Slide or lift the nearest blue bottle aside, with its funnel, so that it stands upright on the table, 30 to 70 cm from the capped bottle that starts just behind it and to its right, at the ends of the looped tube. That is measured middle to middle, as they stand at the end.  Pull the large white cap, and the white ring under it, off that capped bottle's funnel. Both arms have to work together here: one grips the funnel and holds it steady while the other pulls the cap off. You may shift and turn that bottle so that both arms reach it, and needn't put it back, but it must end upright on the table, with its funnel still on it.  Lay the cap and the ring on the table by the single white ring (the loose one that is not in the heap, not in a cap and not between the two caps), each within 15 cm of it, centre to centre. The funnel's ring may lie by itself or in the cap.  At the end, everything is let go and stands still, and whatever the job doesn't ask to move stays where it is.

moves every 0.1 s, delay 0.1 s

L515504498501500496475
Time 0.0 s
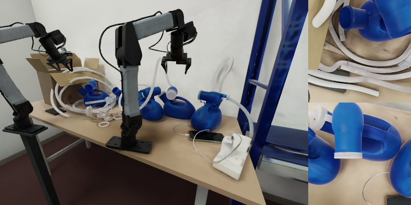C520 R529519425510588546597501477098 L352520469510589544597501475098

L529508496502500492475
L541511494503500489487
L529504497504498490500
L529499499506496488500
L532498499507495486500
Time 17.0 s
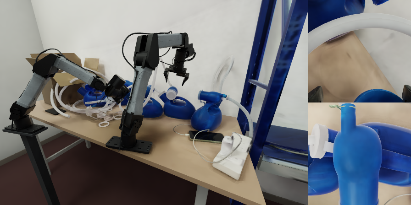C520 R531538447492593536595518476098 L450562465526536590568427509073

L501518495497504506500
L500518495497504506500
L500517495497503505500
L500516495497503505500
L500516495497503505500
L500515496497503505500
L499512497498502504500
L498509498499502504500
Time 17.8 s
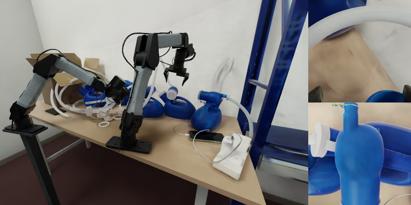C520 R531538447492593536595518476098 L451563465527537589569428509073

L499508498499501503500
L499506499
L500504499
L500504499
L494500500499501502512
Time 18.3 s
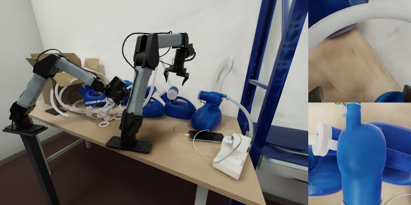C520 R531538447492593536595518476098 L450565465527538588570429509073

L489496501499501502512
L484489501500502501507
L481477501
L489465493500506496500
L500453486501509492500
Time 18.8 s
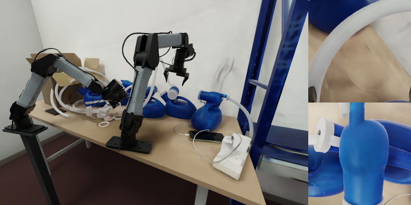C520 R531538447492593536595518476098 L445570463527543586576436509085

L510445480502510489500
L517437478503510485500
L516438487504506483500
L516446495504502483500
L516453501505499484500
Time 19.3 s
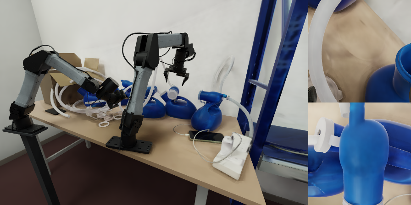C520 R531538447492593536595518476098 L447569452539549578580439498085

L517456503505498484500
L518456505505497484500
L519459505504496484500
L519463507504495484500
L516465508504495485500
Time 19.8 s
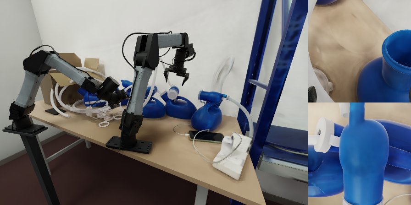C520 R531538447492593536595518476098 L451568449542548577579438495085

L515466509504495485500
L515464509504494485500
L515461509504494484500
L513459510504494484500
L509459510504494484500
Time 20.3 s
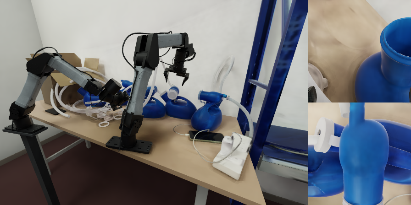C520 R531538447492593536595518476098 L453571449543548577579439495085

L508459511504494485500
L508459511504494485500
L508459511504494485500
L506462510504494485500
L503469508503495488500
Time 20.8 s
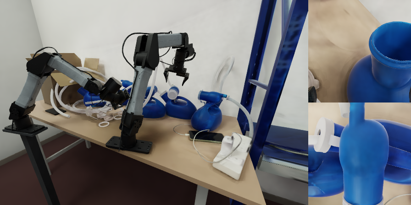C520 R531538447492593536595518476098 L455567449544545577576435495085

L500477505502496492500
L499482504501498495500
L499485503501499496500
L499489502
L499496501
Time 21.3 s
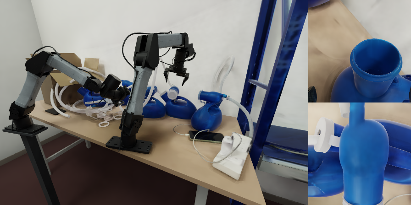C520 R531538447492593536595518476098 L456561450545539580570429496085

L499503501
L499506501
L499506501
L499506501
L499506501
L499506500
L499506499
L500506499
L500506499
L499506499
L500505499
L500505499
L500505499
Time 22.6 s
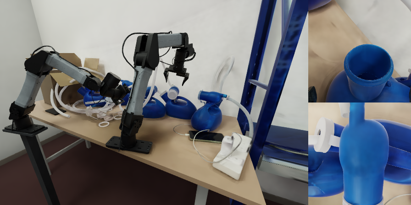C520 R531538447492593536595518476098 L456559451545538581569428496085

L500505499
L500504499
L505506508
L510507516
L510506516
L513504517
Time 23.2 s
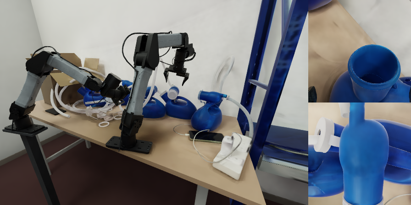C520 R531538447492593536595518476098 L456562453544540580571430496085

L514500514
L515498510
L514499511
L513499510
L512499510
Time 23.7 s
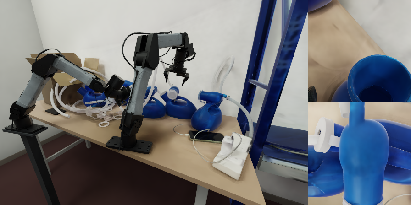C520 R531538447492593536595518476098 L459564458544541580572431496085

L510499508500500497500
L511498507500500497500
L512498507500500497500
L513499507
L510500506
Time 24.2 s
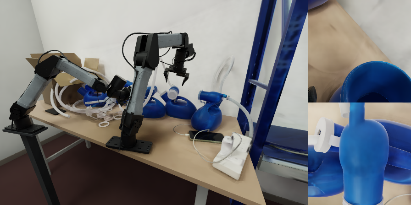C520 R531538447492593536595518476098 L461565460544541580571430496085

L508500504
L506499503
L505498502
L505497502
L505497502
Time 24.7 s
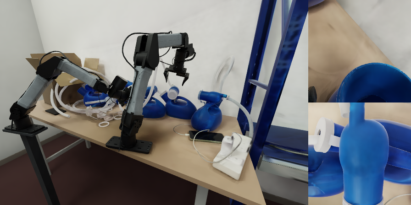C520 R531538447492593536595518476098 L463566461544541580571430496085

L504498502
L502499501
hold
hold
hold
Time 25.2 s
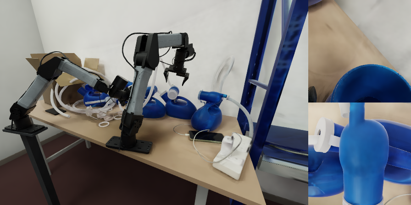C520 R531538447492593536595518476098 L464565462545540580571429496085

hold
L505499500501500499460
L509499500501500499460
L508499500500500499460
L503503500500500500460
L501503499499500500460
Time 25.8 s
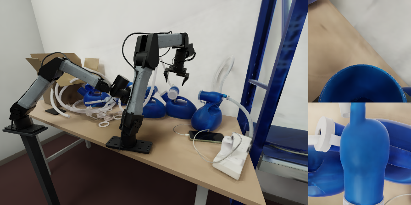C520 R531538447492593536595518476098 L466564462545539580570429495052

L501503499499500499460
L501503499
L501503499
L498497497
L496490496500500498490
L492481496
L489473495
L485465498500502498490
L482456501500503498490
L481449504500504497490
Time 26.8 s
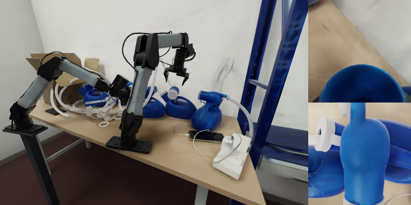C520 R531538447492593536595518476098 L464564461545541579571430495052

L483442508501504496490
L484438510501504494490
L484435510502504492490
L483434509502505492490
L482435509502505492490
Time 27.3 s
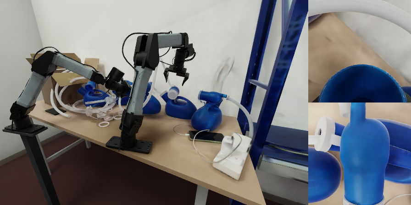C520 R531538447492593536595518476098 L458555465547544576574433493052

L481433508502506492490
L478433508502507492490
L473432505502508492490
L469431502502508492490
L476441498502507492490
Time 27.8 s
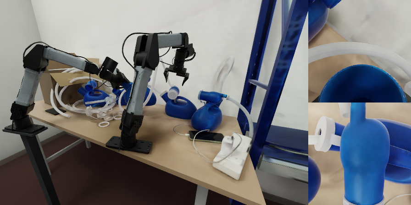C520 R531538447492593536595518476098 L451542470552546572574433489052

L474450486502506492490
L471461476502506492490
L466468470502506493490
L467468467503506492490
L470468463503505490490
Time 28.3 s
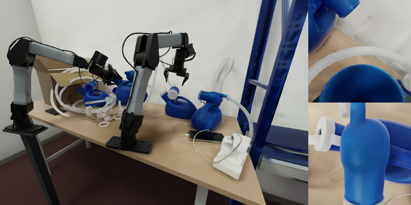C520 R531538447492593536595518476098 L439537467555548569575435486052

L472471461503505489490
L477477461503503488490
L481481462504501487490
L484484463503499486490
L487488465503497485490
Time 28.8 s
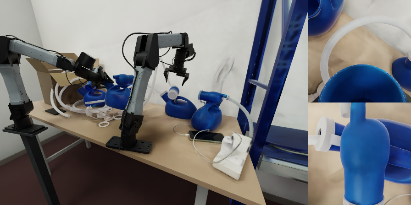C520 R531538447492593536595518476098 L428541451559550564575438479052

L490490469503495485490
L492491471503494484490
L494484482502494484490
L501484483501493484490
L509485481501492483490
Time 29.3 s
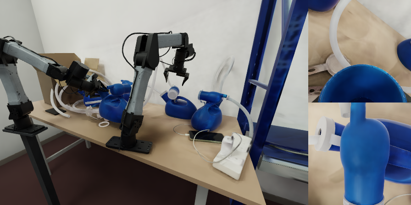C520 R531538447492593536595518476098 L425550437559549564576439477052

L513493476501492484490
R502505504500502500500 L522499472501493487490
R503509507500503500500 L527498475501493488490
R505514510500505500500 L533489479501492487490
R504513508499504501500 L524478488500493485490
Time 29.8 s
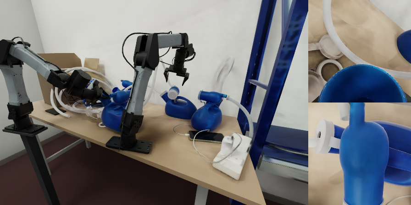C520 R531538448493593537595517475098 L432558426558547566575438478052

R504518509499504501500 L518484491500494486490
R504521510499504500500 L512493493500494488490
R503524509498503501500 L513496494501494489490
R503523509 L510496496501495489490
R504522510 L504497497501497491490
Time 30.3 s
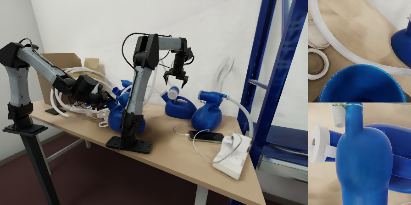C520 R531543451494593537594518472098 L440562422559544568572433481052

R503524509 L500498499501497493490
R502520507 L498497499501497494490
R503518506 L497498500501497495490
R503517505 L495499500501497496490
R502519505 L495501501501497497490
